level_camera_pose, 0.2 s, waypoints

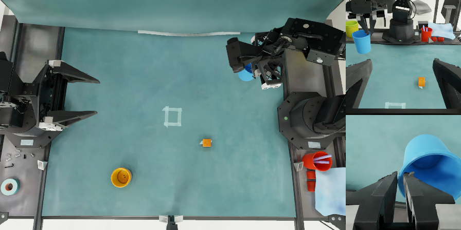R 261 637 269, 2 100 -2, -12 3 99, 5. L -177 479 144, 100 4 -2, -2 -2 -100, 66. Camera 788, 1 98 21, 100 -1 0
R565659317502600498488503599005 L456620286600504498498498400066

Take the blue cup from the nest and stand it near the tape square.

R540662295499600499494501600000
